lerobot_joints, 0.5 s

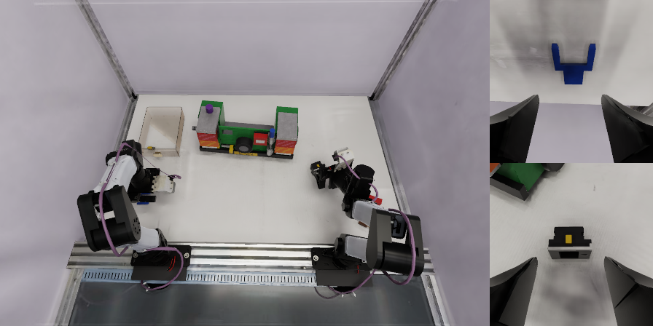R joints -9 72 12 34 -29 -14, 313 -282 60, 86 35 -37, 38 -92 1, 78. L joints 16 82 49 -56 -4 104, 213 417 59, 1 9 -100, -100 -5 -1, 72. Camera -173 12 956, 50 1 -87, 2 -100 -1
{"right_j1.pos": -9.4, "right_j2.pos": 72.3, "right_j3.pos": 12.4, "right_j4.pos": 34.5, "right_j5.pos": -29.1, "right_j6.pos": -13.8, "right_grip.pos": 87, "left_j1.pos": 15.8, "left_j2.pos": 81.6, "left_j3.pos": 49.0, "left_j4.pos": -55.7, "left_j5.pos": -4.3, "left_j6.pos": 103.7, "left_grip.pos": 81}

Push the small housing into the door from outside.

{"right_j1.pos": -7.8, "right_j2.pos": 79.4, "right_j3.pos": 12.6, "right_j4.pos": 42.0, "right_j5.pos": -27.7, "right_j6.pos": -13.0, "right_grip.pos": 88, "left_j1.pos": 15.8, "left_j2.pos": 81.9, "left_j3.pos": 49.2, "left_j4.pos": -56.1, "left_j5.pos": -4.3, "left_j6.pos": 103.8, "left_grip.pos": 81}
